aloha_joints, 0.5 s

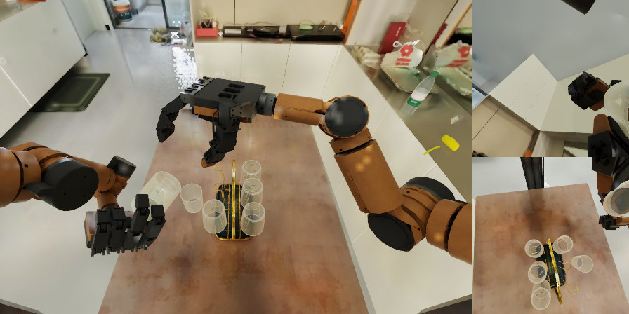R joints 150 -100 -92 -71 53 52 -26, 449 82 432, -38 23 -90, -78 -60 18, 106, tips -93 -60 160, -144 -171 148, -121 -194 146, -38 -90 42, -19 -109 36. L joints -136 -95 87 12 -82 126 -71, 392 193 333, 61 -50 62, -72 -2 69, 46, tips -88 64 156, -121 142 141, -82 146 147, -37 90 42, -19 109 34. Torso joints 625. Base. Head 0 49. Camera 99 3 799, 67 -2 -74, -1 -100 2
[-2.368, -1.654, 1.519, 0.215, -1.434, 2.190, -1.231, 0.30, -0.088, 0.064, 0.156, -0.121, 0.142, 0.141, -0.082, 0.146, 0.147, -0.037, 0.090, 0.042, -0.019, 0.109, 0.034, 2.624, -1.737, -1.597, -1.234, 0.932, 0.914, -0.453, 0.71, -0.093, -0.060, 0.160, -0.144, -0.171, 0.148, -0.121, -0.194, 0.146, -0.038, -0.090, 0.042, -0.019, -0.109, 0.036, 0.625, 0.000, 0.000, 0.000, 0.000, 0.848]

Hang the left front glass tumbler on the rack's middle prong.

[-2.584, -1.706, 1.448, 0.328, -1.571, 2.127, -1.371, 0.27, -0.088, 0.065, 0.156, -0.121, 0.142, 0.141, -0.082, 0.146, 0.147, -0.037, 0.090, 0.042, -0.019, 0.109, 0.034, 2.624, -1.737, -1.597, -1.234, 0.932, 0.914, -0.453, 0.70, -0.092, -0.060, 0.160, -0.144, -0.171, 0.148, -0.121, -0.194, 0.146, -0.038, -0.091, 0.042, -0.019, -0.109, 0.036, 0.625, 0.000, 0.000, -0.001, 0.000, 0.847]
